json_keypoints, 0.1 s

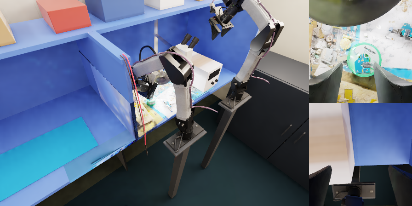R 274 -280 307, 50 -1 -86, -3 -100 -1, 87. L 311 232 74, 19 -73 -65, -98 -18 -9, 47. Camera -284 658 713, 56 -44 -70, -62 -79 0
{"right": {"points": [213.6, -278.6, 410.8, 275.9, -226.5, 307.5, 272.3, -333.4, 306.9]}, "left": {"points": [288.0, 319.7, 152.8, 277.8, 225.9, 71.3, 343.7, 237.8, 77.2]}}

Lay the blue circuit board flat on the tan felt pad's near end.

{"right": {"points": [213.6, -278.6, 410.9, 275.9, -226.5, 307.6, 272.3, -333.4, 307.0]}, "left": {"points": [284.3, 319.2, 148.4, 277.6, 224.8, 67.5, 342.3, 239.5, 72.4]}}
